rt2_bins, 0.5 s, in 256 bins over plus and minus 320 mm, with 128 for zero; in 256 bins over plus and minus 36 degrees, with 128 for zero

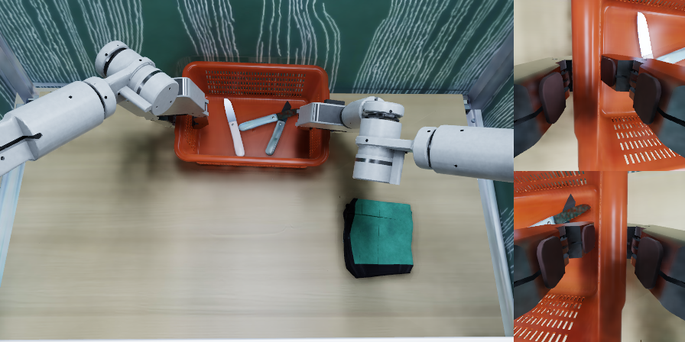R 700 -183 45, 43 14 -89, -7 -98 -19, 24. L 708 112 43, 25 -18 -95, -7 -98 17, 16. Camera 64 -37 1216, 40 0 -92, -1 -100 0

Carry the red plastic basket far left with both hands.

0 128 127 128 128 129 127 217 128 128 128 128 128 128 219
